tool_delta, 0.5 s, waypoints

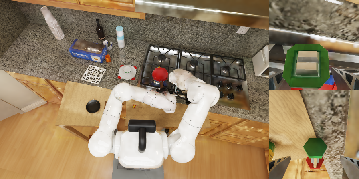R 445 1045 448, 57 77 -29, 44 1 90, 72. L 204 1058 575, -3 68 73, -100 0 -4, 48. Camera 1102, -1 88 47, 100 1 0

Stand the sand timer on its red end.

R499500500500499500500 L499499450501499500501
